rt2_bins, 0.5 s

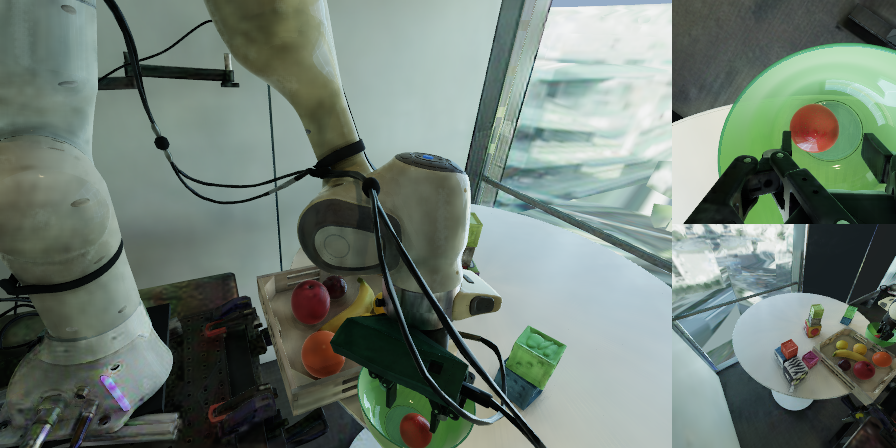R 392 -238 47, 1 -15 -99, -54 83 -13, 59. Camera 183 -449 488, 33 81 -48, 93 -36 3

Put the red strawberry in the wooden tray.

0 127 127 118 128 128 128 81
